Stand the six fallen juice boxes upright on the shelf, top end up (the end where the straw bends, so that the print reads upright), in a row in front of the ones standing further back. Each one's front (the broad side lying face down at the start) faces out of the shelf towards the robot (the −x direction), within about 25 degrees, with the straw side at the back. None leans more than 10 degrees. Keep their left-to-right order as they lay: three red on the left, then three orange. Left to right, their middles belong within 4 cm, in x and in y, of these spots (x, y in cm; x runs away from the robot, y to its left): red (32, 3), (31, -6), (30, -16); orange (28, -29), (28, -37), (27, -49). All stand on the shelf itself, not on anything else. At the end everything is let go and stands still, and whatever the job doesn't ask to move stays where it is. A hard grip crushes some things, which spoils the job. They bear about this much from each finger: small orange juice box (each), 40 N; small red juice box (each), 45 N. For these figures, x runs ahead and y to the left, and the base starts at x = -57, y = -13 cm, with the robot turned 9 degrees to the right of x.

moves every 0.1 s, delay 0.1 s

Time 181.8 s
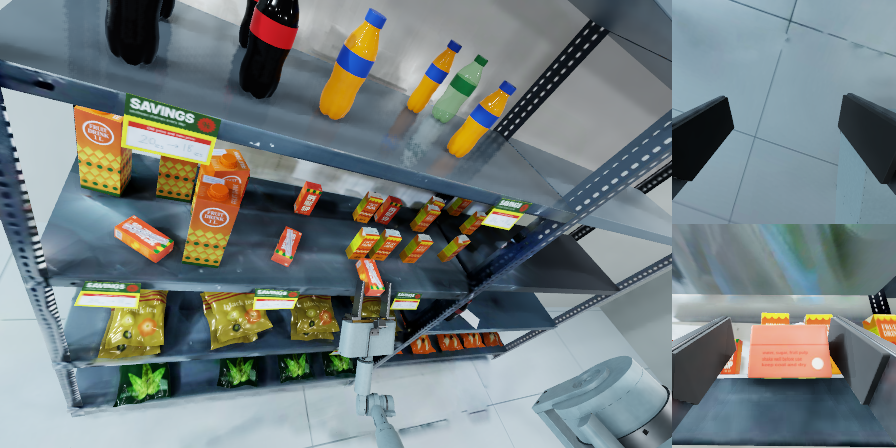C539 R596647373482433572597500525074e607642250 L408749181484597518582503557088e460628101 E458552

R500500500500500500495
R500500500500500500495
R500500500500500500491
R500500500500500500491
R500500500500500500491
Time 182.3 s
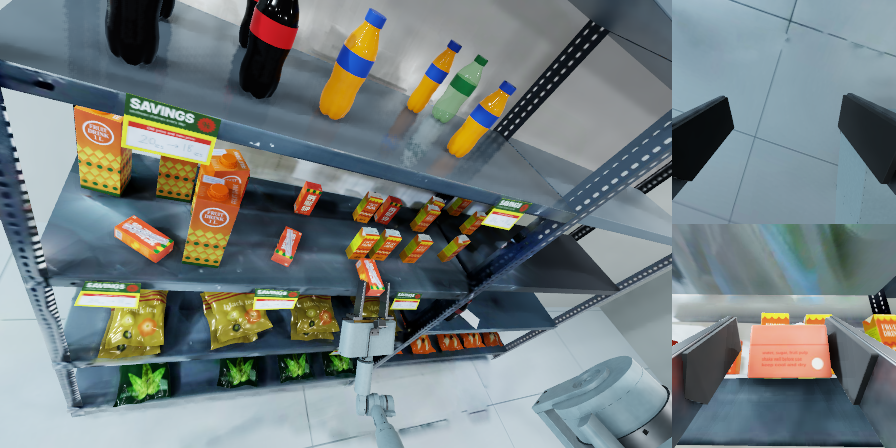C539 R596647373482433572597500525064e607642250 L408749181484597518582503557088e460628101 E458552

R500500500500500500491
R500500501500500500491
R500500501500500500491
R499500500500500500491
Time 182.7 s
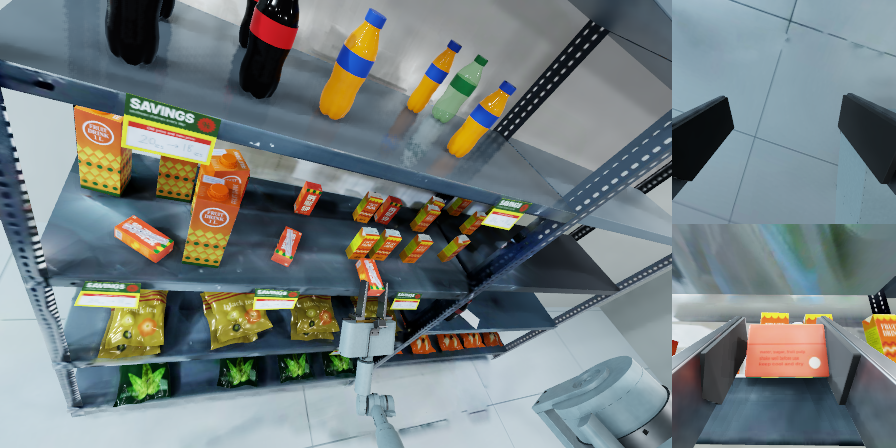C539 R596648373482433572597500525050e607642250 L408749181484597518582503557088e460628101 E458552

R500500500500500500491
R500500500500500500491
R500500500500500500495
R500500500500500500495
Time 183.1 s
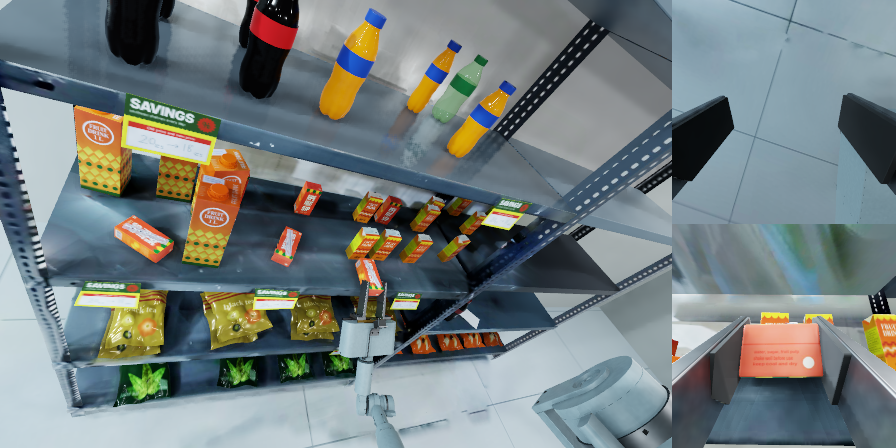C539 R596648373481433572597500525047e607642249 L408749181484597518582503557088e460628101 E458552

R490492496500499500495
R479484491500498501505
R466475489498498500500
R458470490495498498500
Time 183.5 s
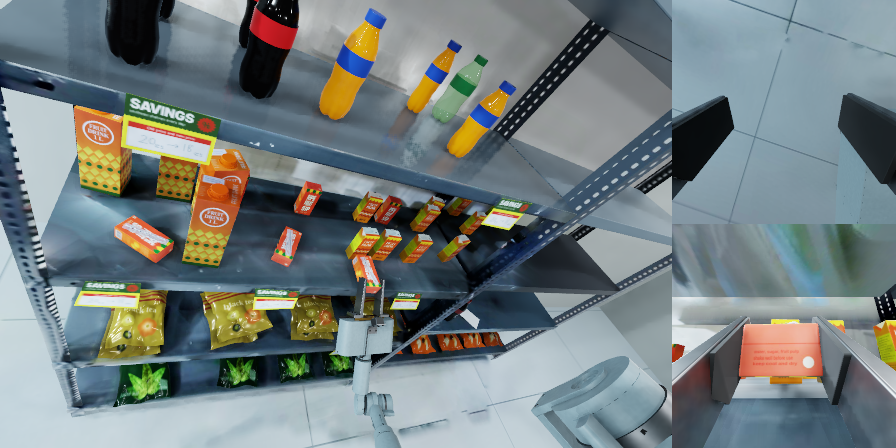C539 R588641371480435573596500526047e605641242 L408749181484597518582503557088e460628101 E458552

R460475498488499497500
R465482507483501495500
R471487511478501494500
R477492513474500493500
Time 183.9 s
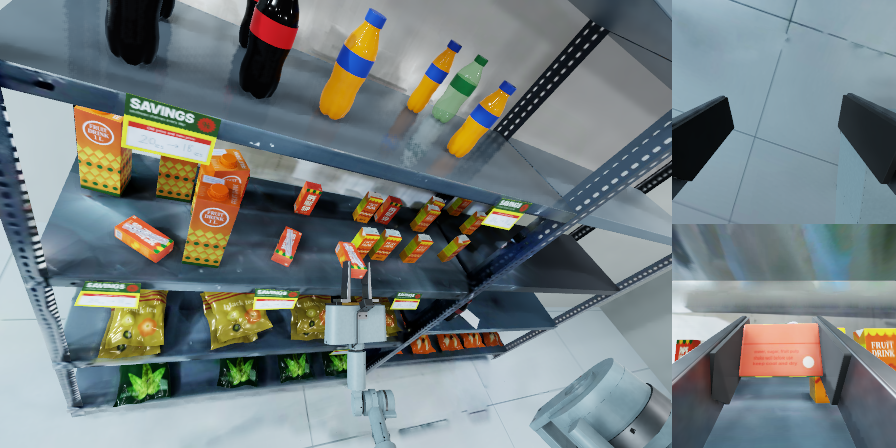C539 R573634374477458587597500526047e606637226 L408749181484597518582503557088e460628101 E458552

R479493512472499492500e542488482
R480490511473498491500e562492505
R482493511473497491500
R482490511473497491500
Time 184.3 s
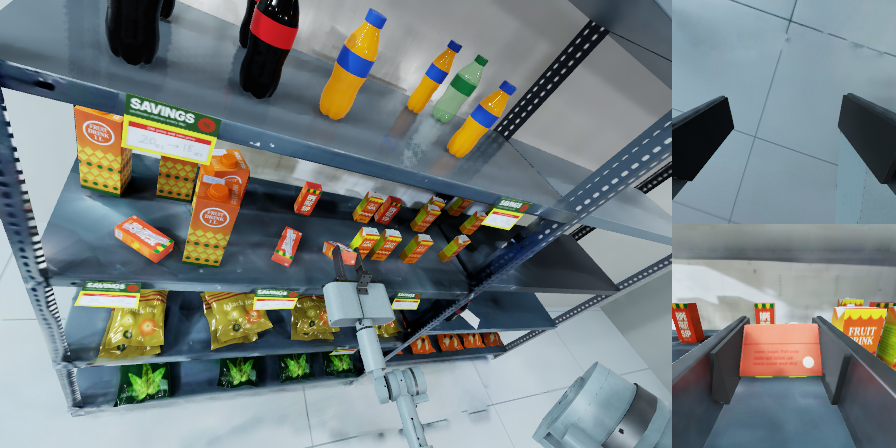C539 R566633380474503596596501526047e623633229 L408749181484597518582503557088e460628101 E458552

R482491513474497491500
R480490515474497491500
R480492518474498491500
R478491521475499492500
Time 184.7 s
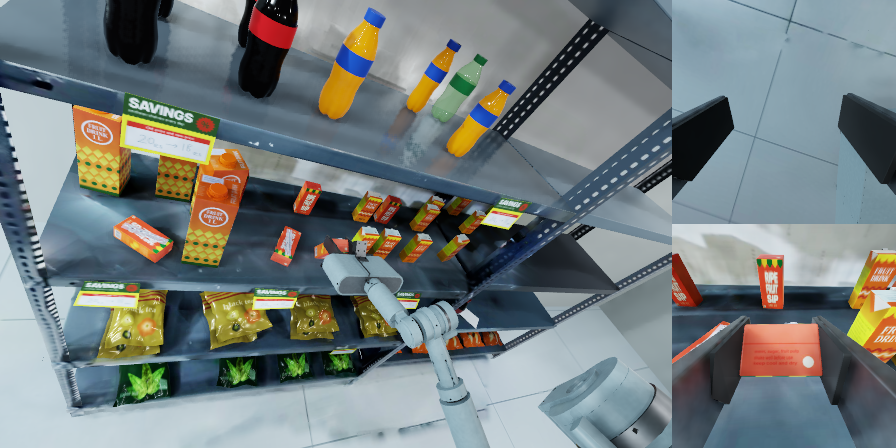C539 R559634385475548584596499529047e635634264 L408749181484597518582503557088e460628101 E458552

R481496523480502494500e441504580
R479498525483504496500e439499564
R486503520487502498500
R492503515492498499500
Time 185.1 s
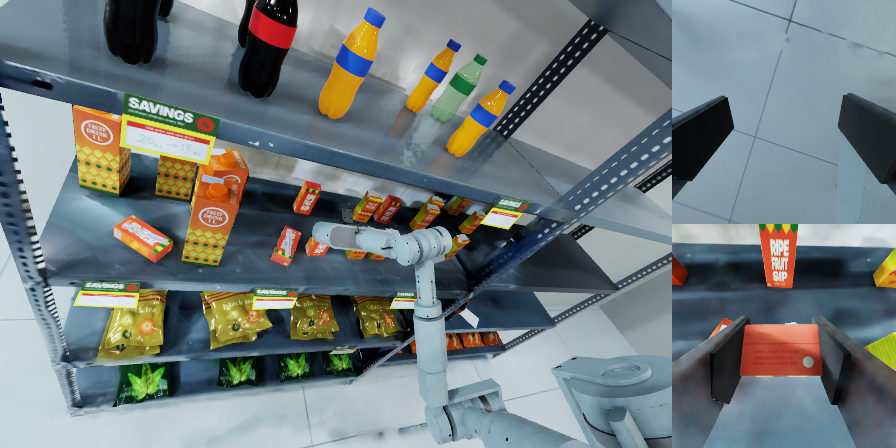C539 R550634394481571568596500527047e618635293 L408749180484597518582503557088e460628101 E458552

R499505508495497498500
R503503505498497499500
R503502502
R502501501
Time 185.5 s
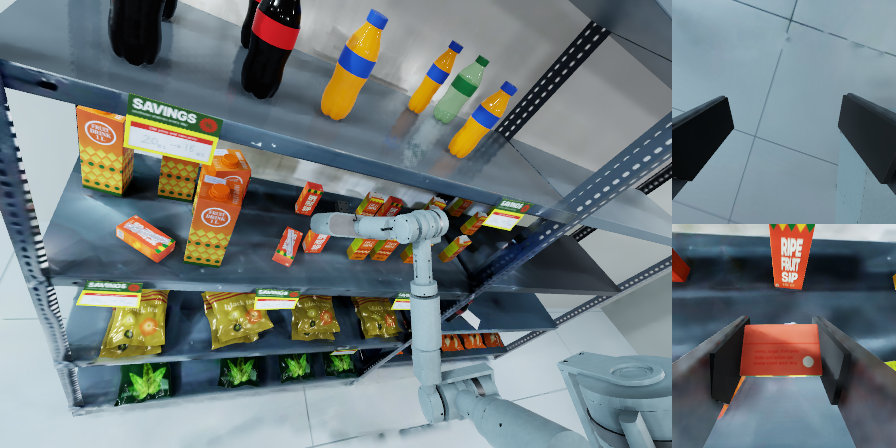C539 R551636396479574564595500531047e615633299 L408749181484597518582503557088e460628101 E458552

hold
hold
R500500500500500500519
R501500500500500500519
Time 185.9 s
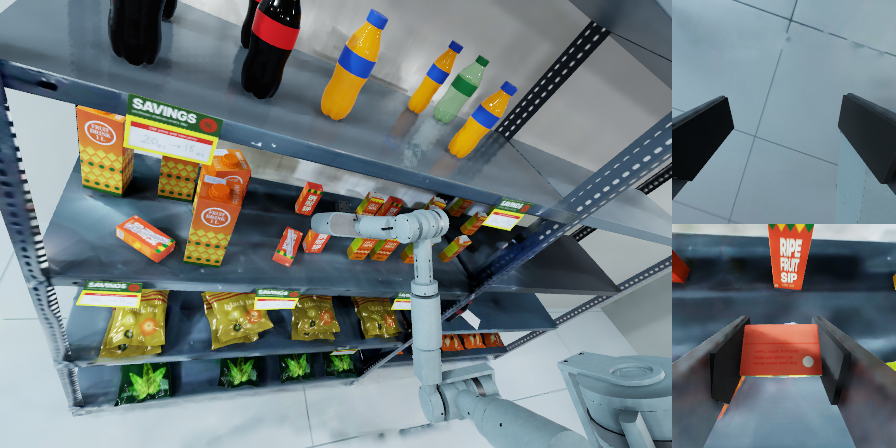C539 R551636396479574564595500531062e615633299 L408749181484597518582503557088e460628101 E458552

R501500500500500500507
R500500500
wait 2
R506500489
R510500477502500501500
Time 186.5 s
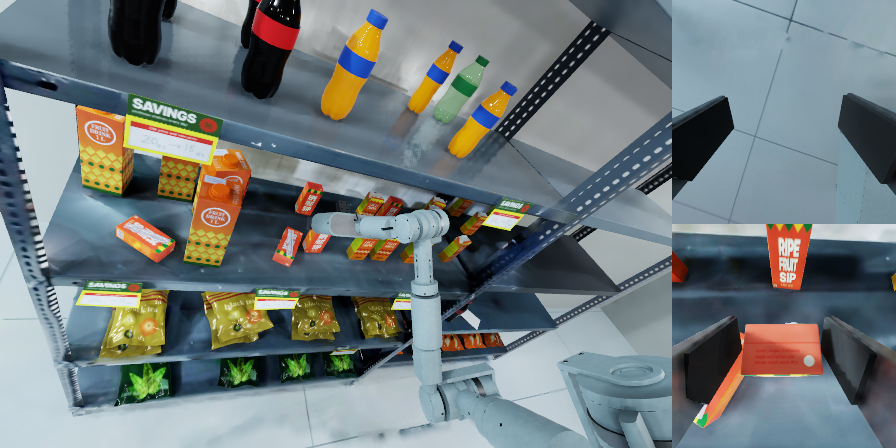C539 R553636393479574564595500531065e618634295 L408749180484597518582503557088e460628101 E458552

R509501469503502501500
R508502462502504500500
R497502466500508500500
R487503472498511500500
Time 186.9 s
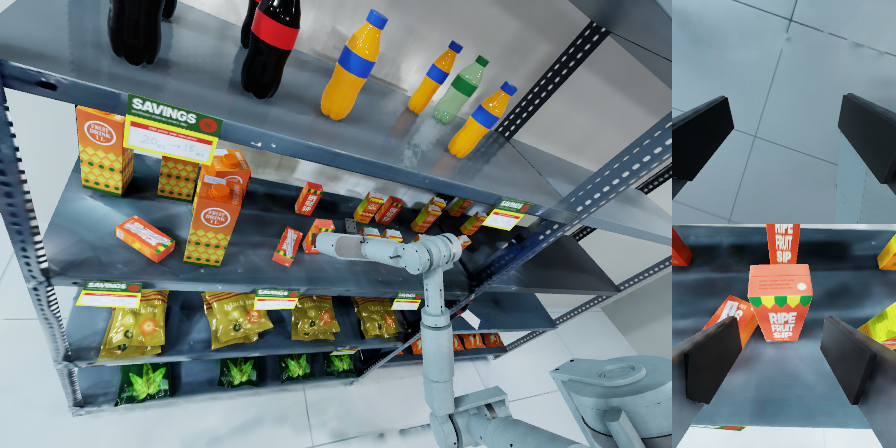C539 R555637379487573567598499520065e614637288 L408749181484597518583503556088e460628101 E458552

R473503478497515500500
R464504482496518500500
R461505488497517500500
R464506496499517500500e437500493
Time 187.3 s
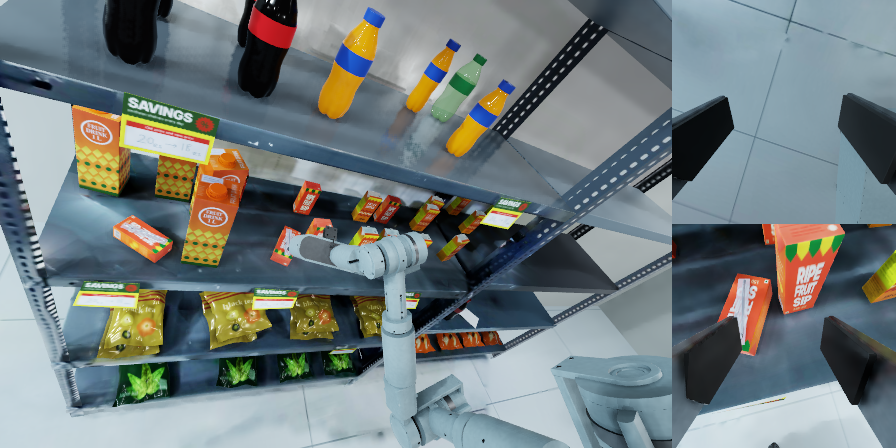C539 R543639373503576565600499497065e597639288 L408749180484597518582503557088e460628101 E458552

R473507500501512500500e453500487
R480507502502507501500
R492504503501504500500
hold
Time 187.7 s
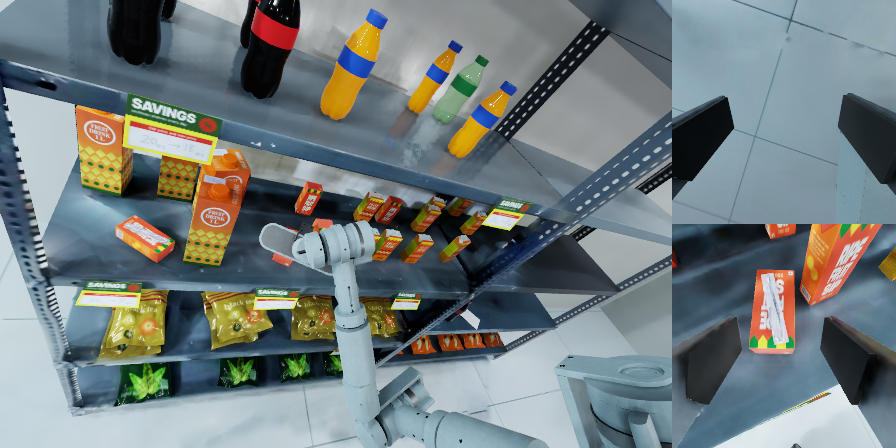C539 R536641374512575565599499484065e582639286 L408749180484597518582503557088e460628101 E458552

hold
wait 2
R498507505499501500500
R496514511
R497517511
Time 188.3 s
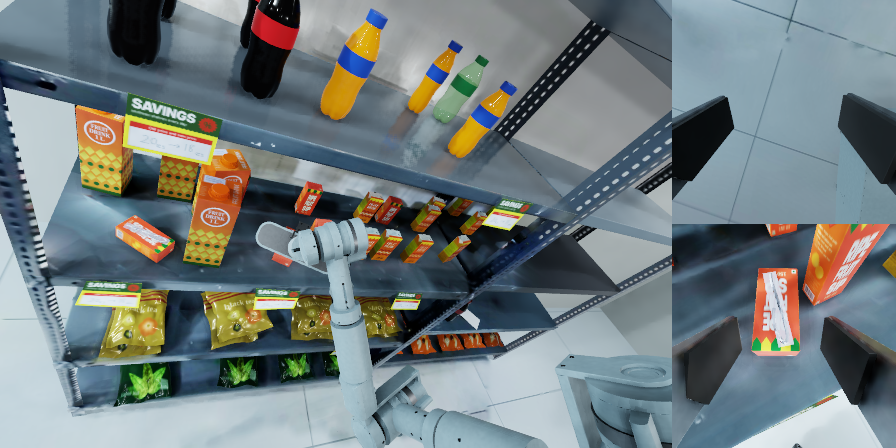C539 R534644376512575565599499483065e581639285 L408749180484597518582503557088e460628101 E458552

R500520509500501500500e495503484
R501517505e494504481
R501512501
R501506501
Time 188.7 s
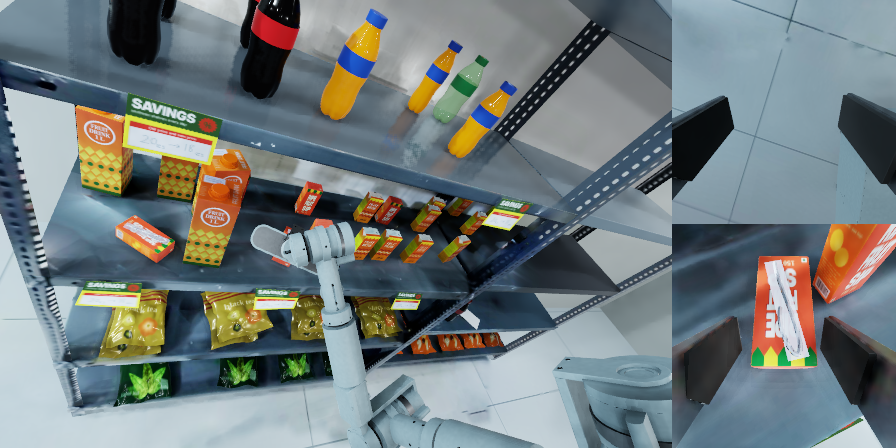C539 R534651379512575565598499482065e580640282 L408749180484597518582503557088e460628101 E458552

hold
hold
hold
R500500500501500500495
R500500500501500500495
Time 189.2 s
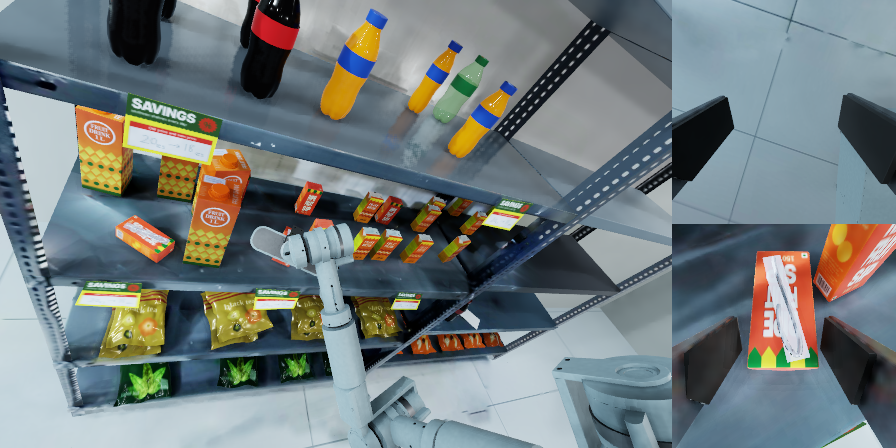C539 R534651379512575565598499482062e581640281 L408749180484597518582503557088e460628101 E458552

R500500500500500500491
R500500500500500500491
R500500500500500500491
R500499500501500500491
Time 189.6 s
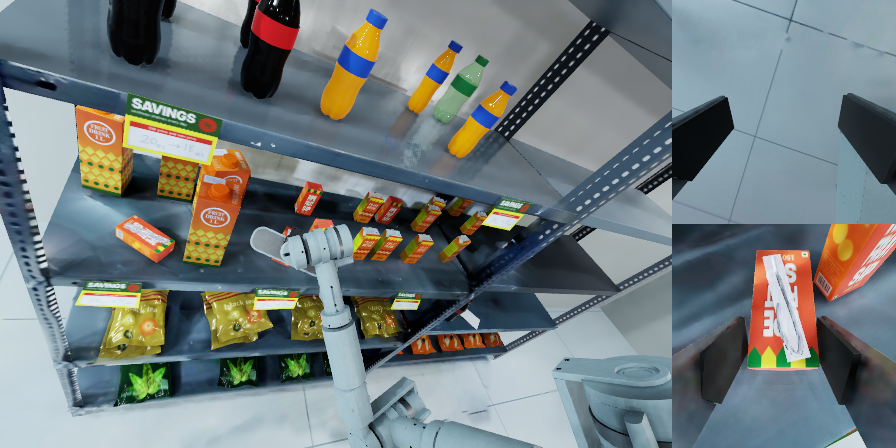C539 R534651379512575565598499482048e581640281 L408749180484597518582503557088e460628101 E458552

R500500500500500500491
R500500500500500500491
R500499500500500500491
R500500500500500500491
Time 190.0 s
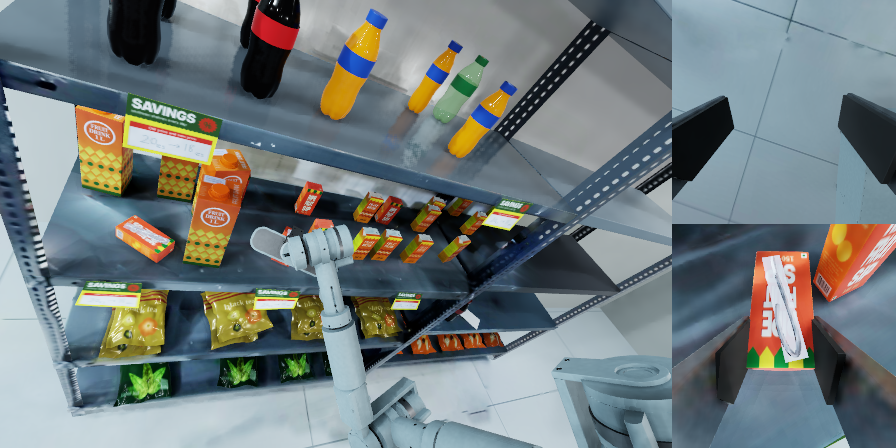C539 R534651379512575565598499482041e581640281 L408749180484597518582503557088e460628101 E458552

R500500500500500500491
R500500500500500500495
R500500500500500500495
R498493496500498500495
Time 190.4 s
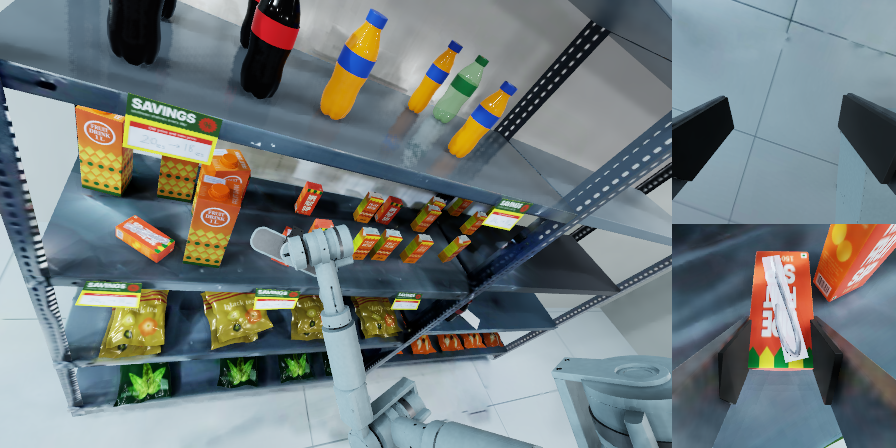C539 R534651379512575565598499482040e581640281 L408749180484597518582503557088e460628101 E458552

R496486493500497500505
R490486484500492500500
R485488476500487500500e501504481
R482492468500484500500e504506473
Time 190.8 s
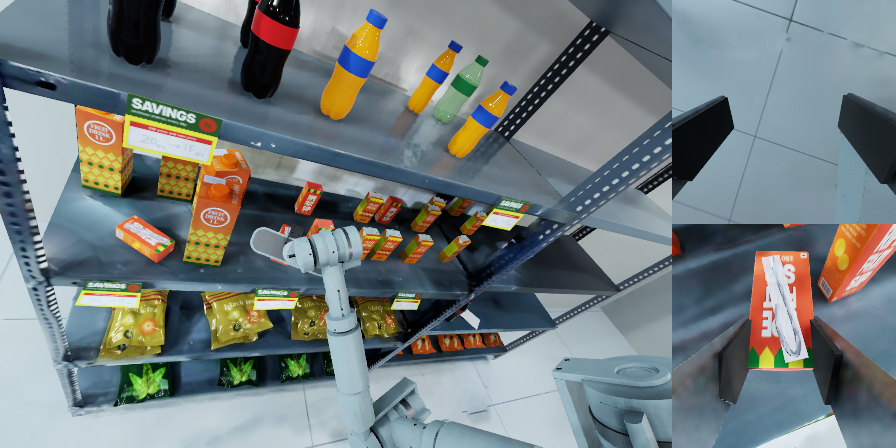C539 R530646372505575566600499494040e582641278 L408749180484597518582503557088e460628101 E458552

R479495462500482501500
R482498466500483500500
R484500471500486500500
R488500478500490500500e507503484
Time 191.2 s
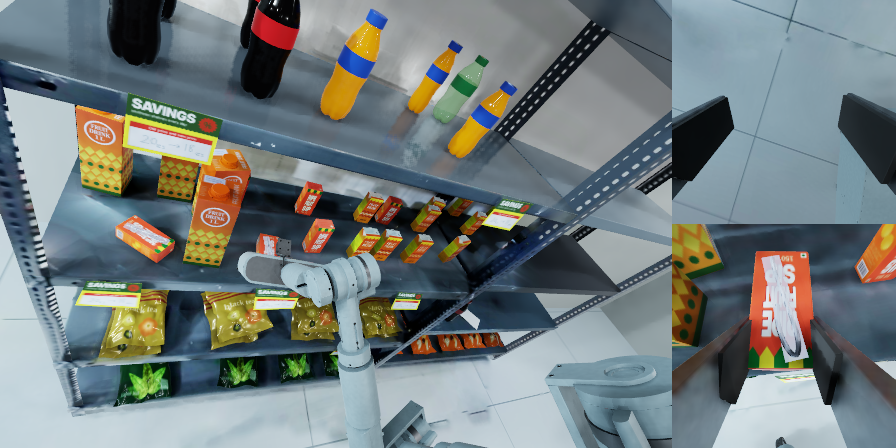C539 R522644358488575565598500519040e585643270 L408749180484597518582503557088e460628101 E458552

R492501485500493500500e503502486
R496501492500496500500
R500500498
hold
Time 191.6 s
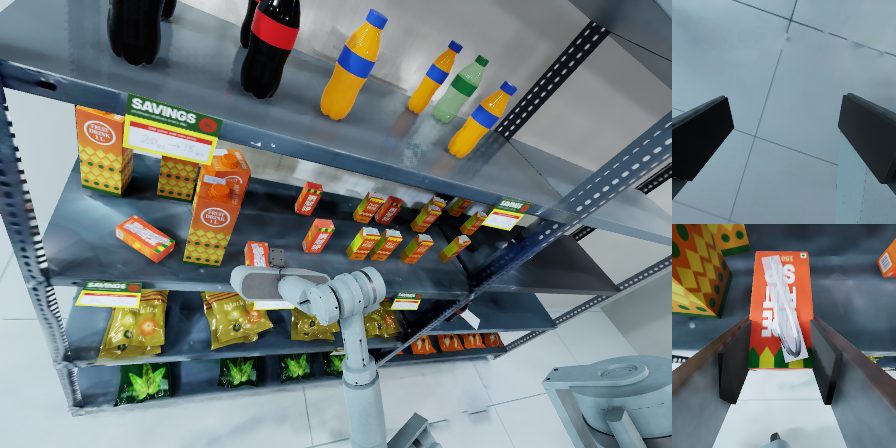C539 R520645354484575564597499526040e588643266 L408749180484597518582503557088e460628101 E458552

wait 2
R500509500
R499518500
R501517499
R501513499
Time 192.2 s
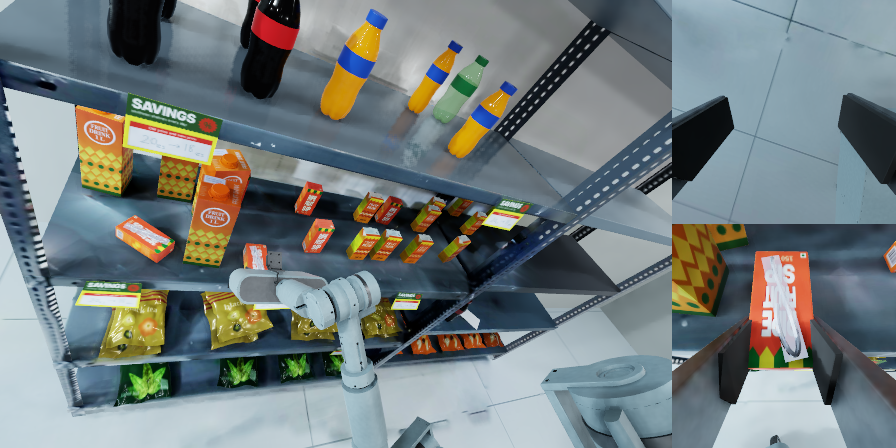C539 R520649354483575564597499526040e590644264 L408749180484597518582503557088e460628101 E458552

R500507500
hold
hold
hold
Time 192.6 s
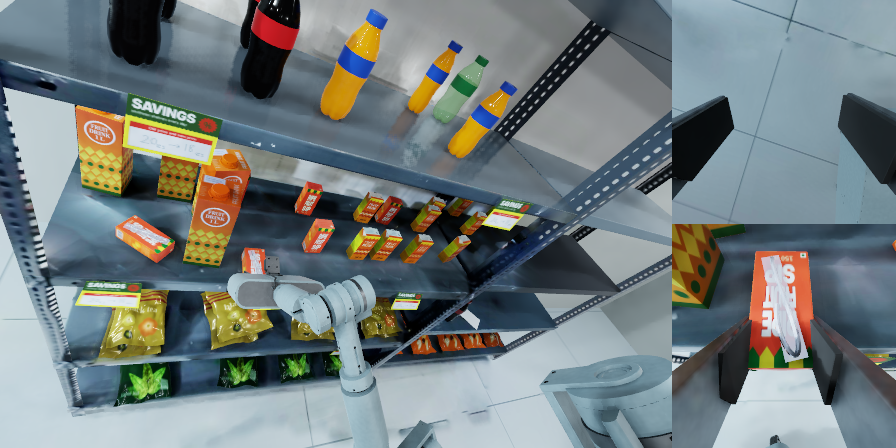C539 R520651354483575564597499526040e591644263 L408749180484597518582503557088e460628101 E458552

R500500500500500500535
R500500500500500500535
R500500500500500500519
hold
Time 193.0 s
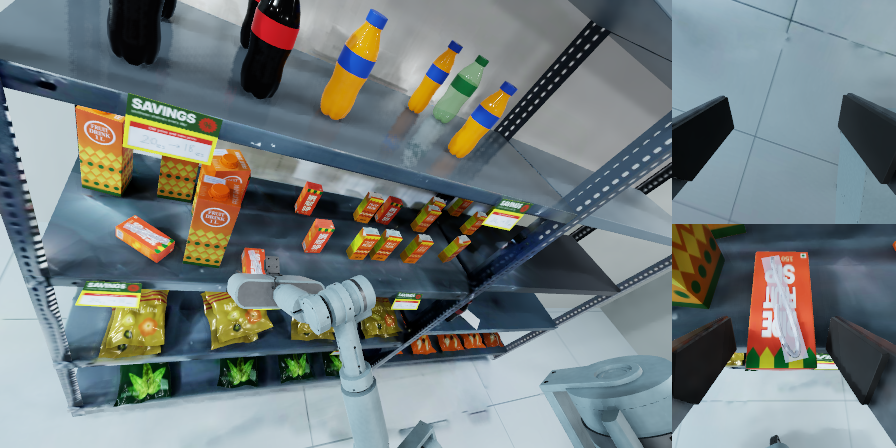C539 R520651354483575564597499526075e592644262 L408749180484597518582503557088e460628101 E458552

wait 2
R500498500506500502500
R500497500512500504500
R502499498520500505500
R502497498527500506500
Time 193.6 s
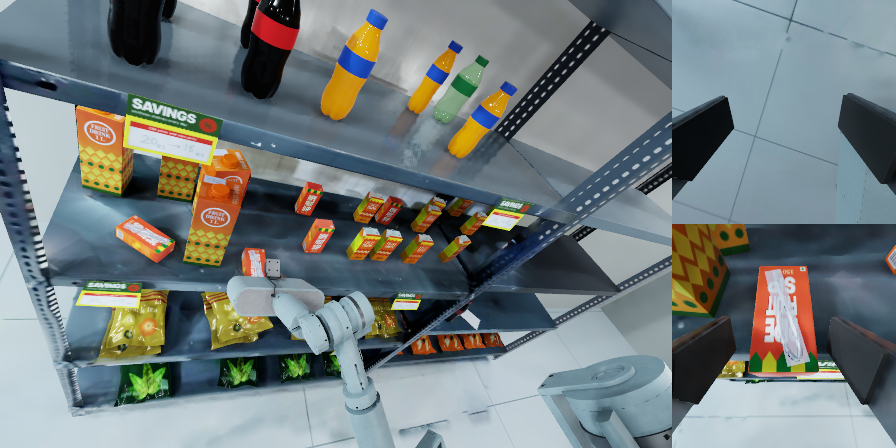C539 R519648356479559578597501525075e601643256 L408749180484597518582503557088e460628101 E458552

R503499496528500506500
R503501495528500506500
R502502496528499506500
R501502496527499506500
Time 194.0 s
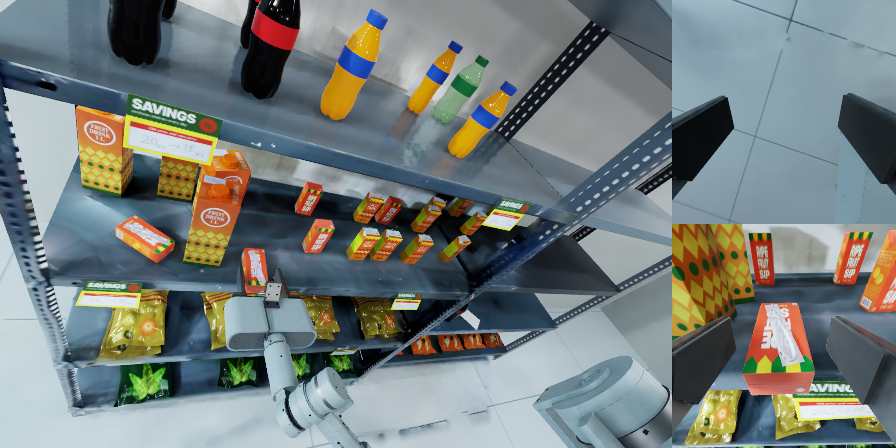C539 R521647355476512596597502524075e617641245 L408749180484597518582503557088e460628101 E458552

R501501497528500505500e503501507
R499500497530500506500e496506528
R498501498531500506500
R496500498531499506500
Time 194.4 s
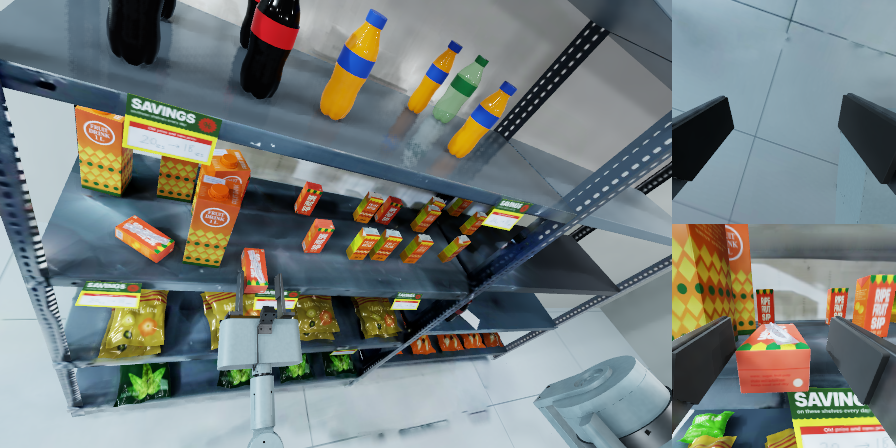C539 R521647353478472593597502524075e616642251 L408749180484597518582503557088e460628101 E458552

R496500499529499506500
R496503500525500505500
R496503500518500503500
R496501500512500502500
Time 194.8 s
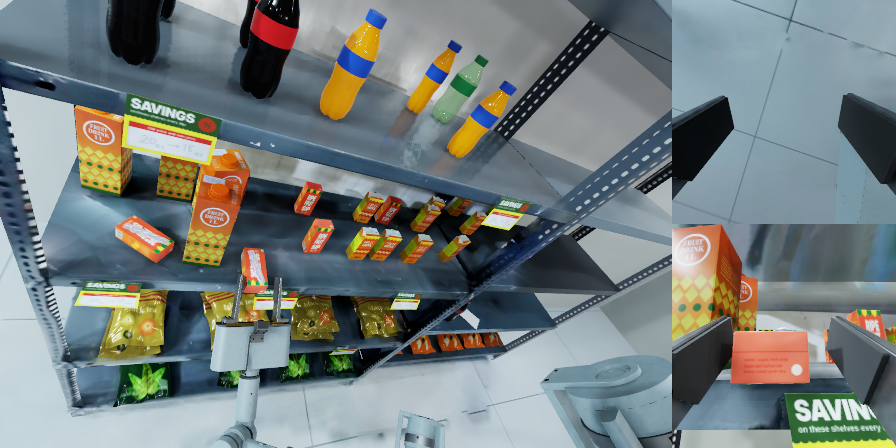C539 R521647353481438576597500525075e603644266 L408749180484597518582503557088e460628101 E458552

R497500500506500501500
R498500500
hold
hold
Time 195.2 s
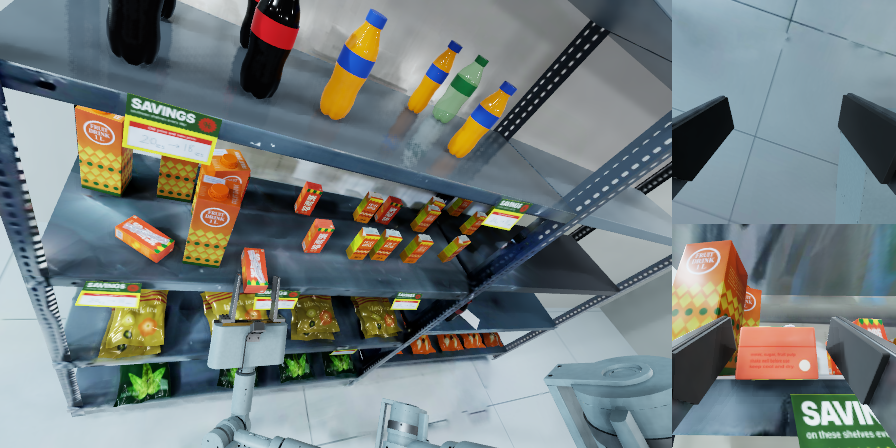C539 R521647353482433572597500525075e597644269 L408749180484597518582503557088e460628101 E458552

hold
R500499500500500500495
R500500500500500500495
R500500500500500500491
R500500501500500500491
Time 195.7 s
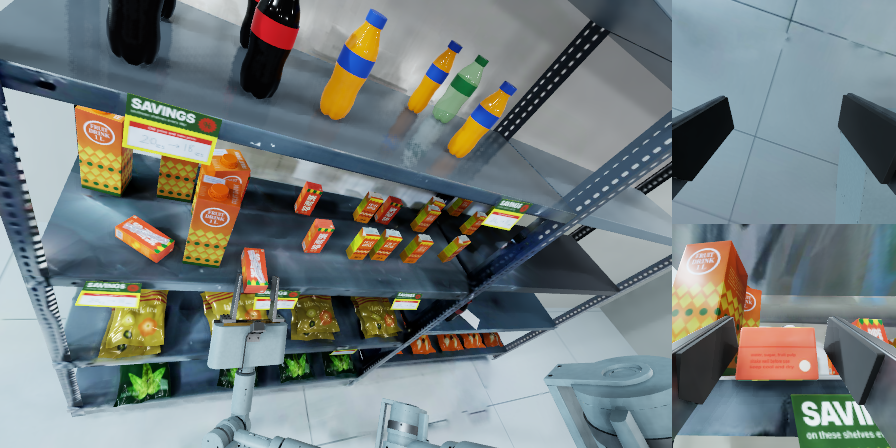C539 R521647353482433572597500525066e597644269 L408749180484597518582503557088e460628101 E458552

R500500500500500500491
R500499500500500500491
R500500500500500500491
R500500500500500500491
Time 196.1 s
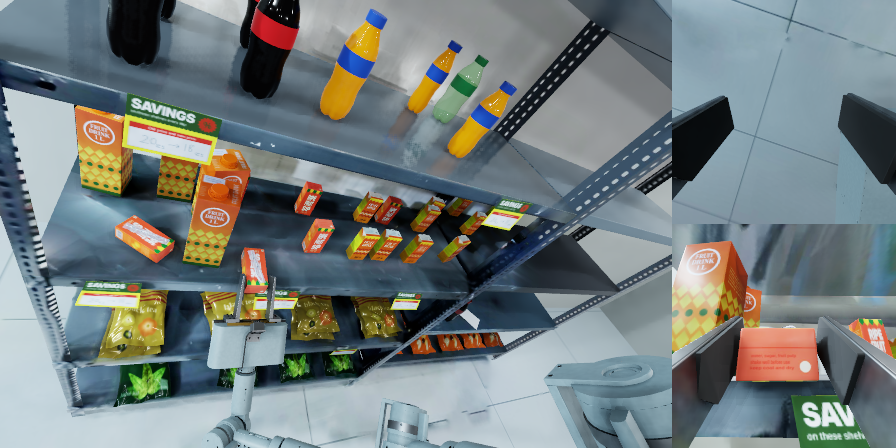C539 R521647353482433572597500525053e597644269 L408749180484597518582503557088e460628101 E458552

R500500500500500500491
R500500500500500500491
R500499500500500500491
R500500500500500500495
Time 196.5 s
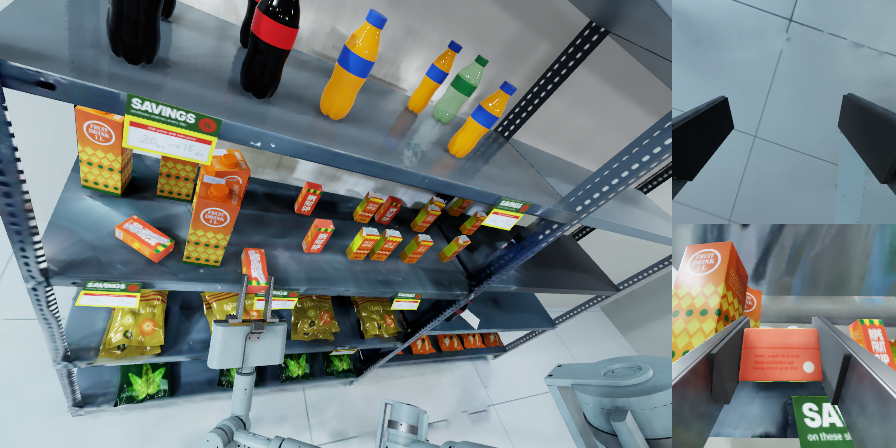C539 R521647353482433572597500525046e597644269 L408749180484597518582503557088e460628101 E458552

R500500500500500500495
R501491503495500499495
R501484506491499498505
R509476511484499496500
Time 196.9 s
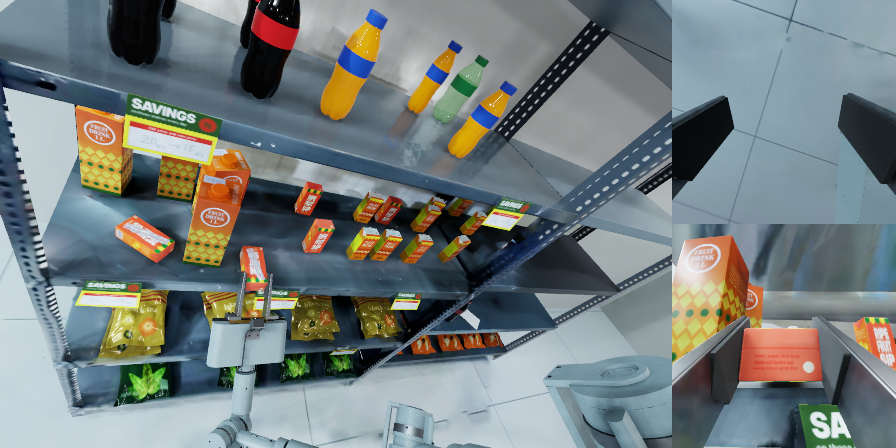C539 R520644354480439577597500526046e605644265 L408749180484597518582503557088e460628101 E458552

R513474515478499494500
R520474518476500495500
R520483521475500493500
R522485523474500494500
